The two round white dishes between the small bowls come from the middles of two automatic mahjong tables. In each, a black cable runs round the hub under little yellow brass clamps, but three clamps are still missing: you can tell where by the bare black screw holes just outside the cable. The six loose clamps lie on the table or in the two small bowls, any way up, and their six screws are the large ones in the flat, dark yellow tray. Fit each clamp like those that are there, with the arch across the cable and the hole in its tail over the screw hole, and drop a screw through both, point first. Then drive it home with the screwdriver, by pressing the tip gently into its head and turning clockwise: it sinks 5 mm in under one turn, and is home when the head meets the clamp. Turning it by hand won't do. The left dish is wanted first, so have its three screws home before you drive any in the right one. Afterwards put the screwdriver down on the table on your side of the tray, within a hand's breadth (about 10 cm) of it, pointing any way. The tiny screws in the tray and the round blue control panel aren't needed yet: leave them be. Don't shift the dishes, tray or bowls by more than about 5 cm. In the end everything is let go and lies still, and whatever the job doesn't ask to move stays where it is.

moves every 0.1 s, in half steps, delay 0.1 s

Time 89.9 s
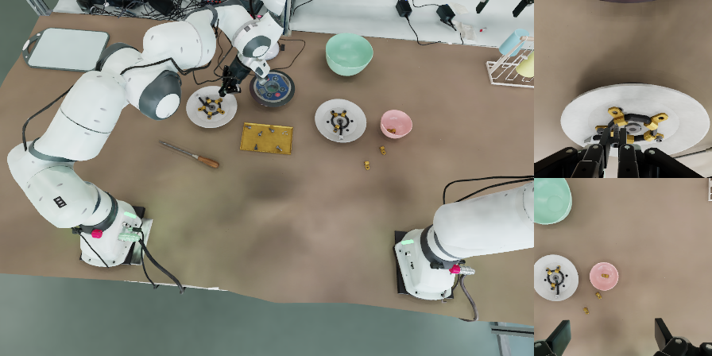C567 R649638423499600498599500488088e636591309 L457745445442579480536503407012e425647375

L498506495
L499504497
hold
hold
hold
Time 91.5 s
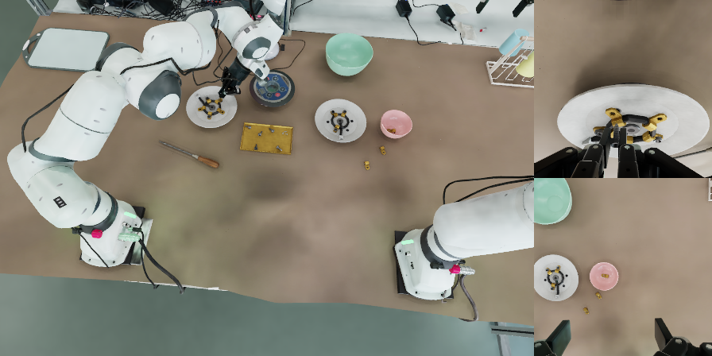C567 R649638423499600498599500488088e636591309 L457746445442579480536503407012e425646375

L503520503
L503520503
L505516504
L504514506
L506514507
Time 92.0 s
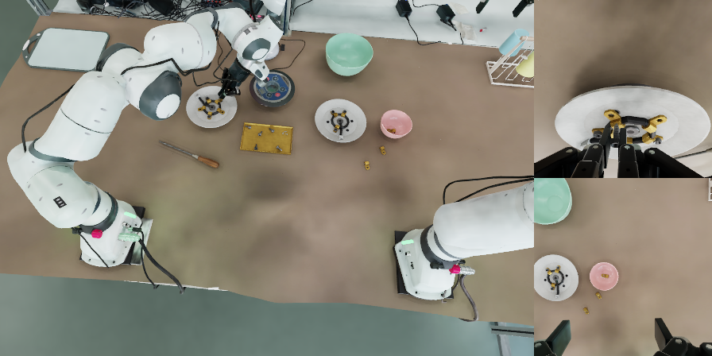C567 R649638423499600498599500488088e636591309 L456747444441578479536502407012e425647375

L506514507
L506512507
L506508507
L505504504
hold
L498494499
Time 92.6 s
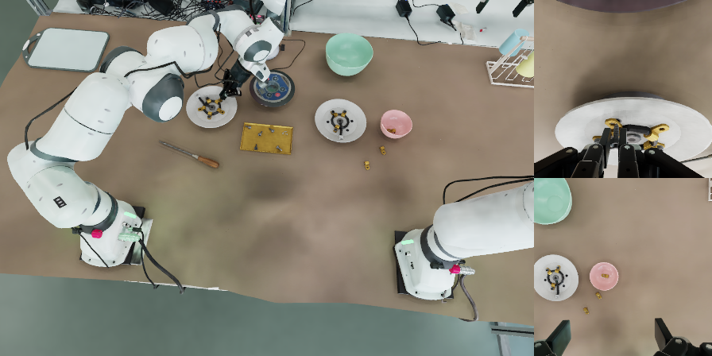C567 R649638423499600498599500488088e636591309 L457749445441578480536502407012e425650376

L498494499
L497494497
L497498497
L497500497
L498500495
L500500496
L500500496
L500502496
L500506496
L498506495
L500506496
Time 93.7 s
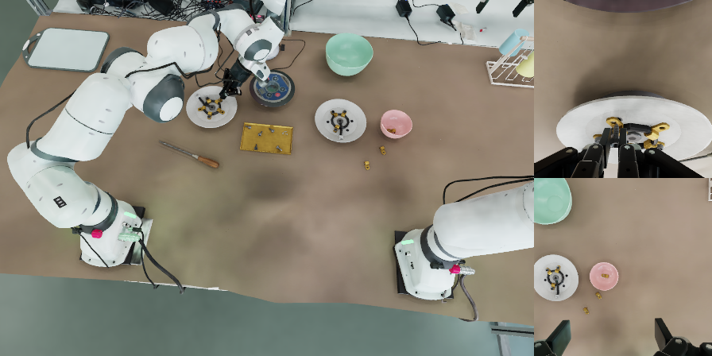C567 R649638423499600498599500488088e636591309 L457749445441578479537503407012e425651376

L499504497
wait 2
L502504501
L501508503
L501506503
L501506503
L503506503
L503506503
L503506503
L503506503
L503506503
L503504503
L501504503
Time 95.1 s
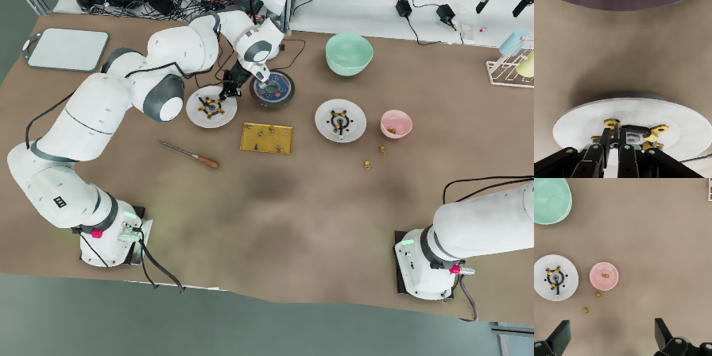C567 R649638423499600498599500488088e636591309 L457750445441578479537503407012e425651376

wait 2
L500504500
L500508500
L500508500
L500506500
L499504502
